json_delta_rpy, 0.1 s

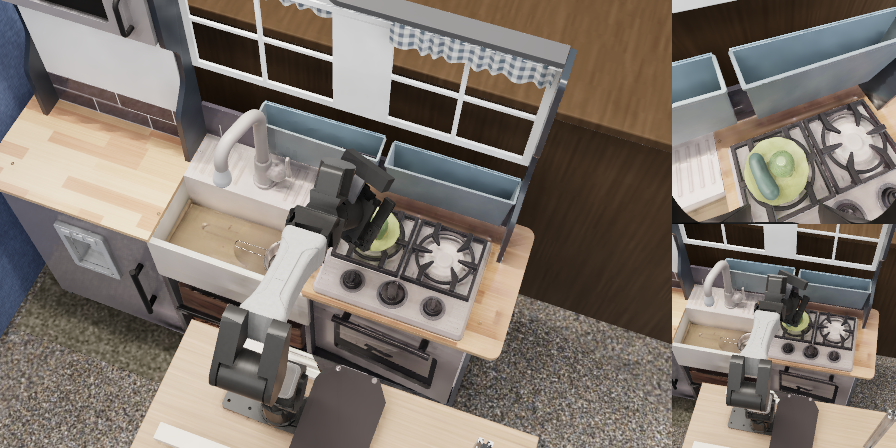R 324 -30 128, 68 -26 -68, -35 -93 1, 60. Camera -400 -255 1456, 46 18 -87, 35 -94 0

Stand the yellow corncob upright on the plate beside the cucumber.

{"done": true}
